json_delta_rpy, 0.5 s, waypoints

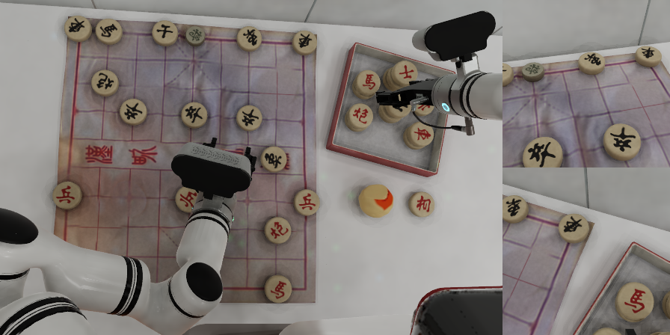R 417 -134 100, 34 11 -94, 31 -95 0, 56. L 322 149 52, 63 -17 -76, -26 -97 -1, 52. Camera 153 209 870, 17 -11 -98, -1 -99 11

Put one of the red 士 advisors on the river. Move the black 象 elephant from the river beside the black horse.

{"right": {"position": {"x": 23.3, "y": -45.5, "z": -22.4}, "rotation": {"roll": 0.3, "pitch": 0.0, "yaw": -2.8}, "grip": 0.93}, "left": {"position": {"x": -54.3, "y": -53.4, "z": -11.1}, "rotation": {"roll": 0.0, "pitch": 1.7, "yaw": -14.3}, "grip": 0.83}}
